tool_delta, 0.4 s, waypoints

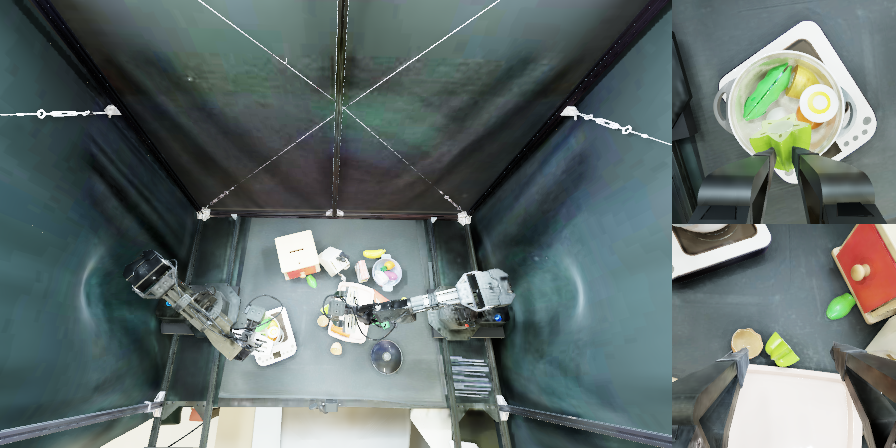R 9 1118 200, -68 71 20, 10 -18 98, 62. L -248 1120 93, 6 97 23, 97 0 -25, 12. Camera 1261, 2 90 43, 100 -2 0

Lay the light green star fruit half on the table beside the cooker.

R500500500500500500500 L498504493497498501495
